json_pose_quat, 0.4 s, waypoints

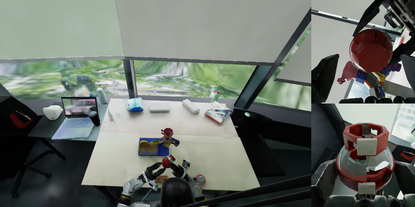R 252 6 187, 45 76 47, 50 22 -84, 66. L 230 41 184, 48 -83 27, -1 -31 -95, 76. Camera -73 66 1016, 70 4 -71, 6 -100 0
{"right": {"position": [0.252, 0.006, 0.187], "rotation": [0.781, -0.511, 0.054, -0.356], "gripper": 0.066}, "left": {"position": [0.230, 0.041, 0.184], "rotation": [0.144, -0.203, 0.570, -0.783], "gripper": 0.076}}

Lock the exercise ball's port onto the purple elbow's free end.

{"right": {"position": [0.251, 0.006, 0.187], "rotation": [0.781, -0.510, 0.053, -0.356], "gripper": 0.026}, "left": {"position": [0.215, 0.067, 0.175], "rotation": [0.145, -0.203, 0.571, -0.782], "gripper": 0.077}}
